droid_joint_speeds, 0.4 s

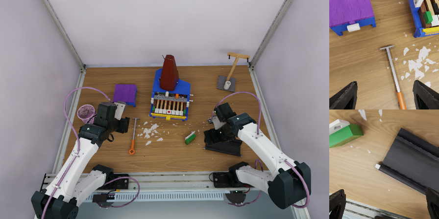R joints 22 64 47 -64 -8 8, 173 -212 113, 10 18 -98, 25 -96 -15, 86. L joints -18 53 47 -46 -1 -1, 251 226 182, 61 -18 -77, -28 -96 0, 60. Camera -146 26 968, 50 0 -87, -1 -100 -1

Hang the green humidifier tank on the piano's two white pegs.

[0.55, -0.41, -0.53, 0.70, 0.25, 0.11, 0.03, 0.00, 0.00, 0.00, 0.00, 0.00, 0.00, 0.33]
